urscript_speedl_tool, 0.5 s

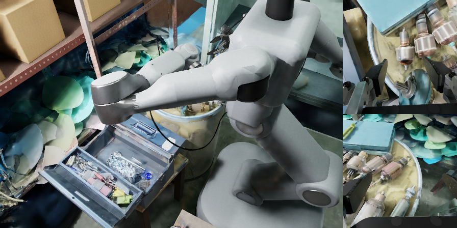R 190 792 1133, -79 58 19, 23 -2 97, 100. L 8 847 858, -13 94 31, 76 -11 64, 52. Camera 1109, 0 75 66, 100 0 0

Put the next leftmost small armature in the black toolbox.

speedl(in_tool([0.000, 0.000, 0.000, 0.00, 0.00, 0.00]), a=5) # right
rq_move(0) # right
speedl(in_tool([-0.013, -0.001, 0.074, 0.00, 0.00, 0.02]), a=5) # left
rq_move(121) # left
